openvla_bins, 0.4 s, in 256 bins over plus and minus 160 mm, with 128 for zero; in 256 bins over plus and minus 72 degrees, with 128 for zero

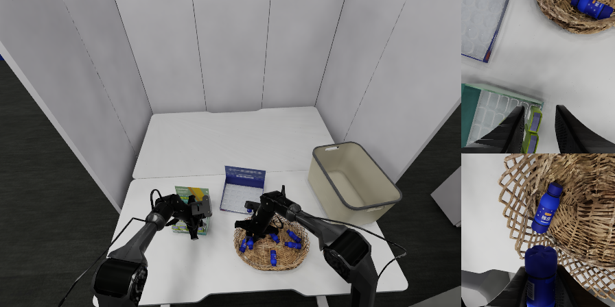R 75 326 879, -29 78 55, 96 23 18, 22. L -109 265 900, 38 48 79, 15 82 -56, 26. Camera 994, -3 -69 -72

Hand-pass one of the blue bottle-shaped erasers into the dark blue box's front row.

118 118 123 99 138 169 0 167 130 73 131 140 92 123
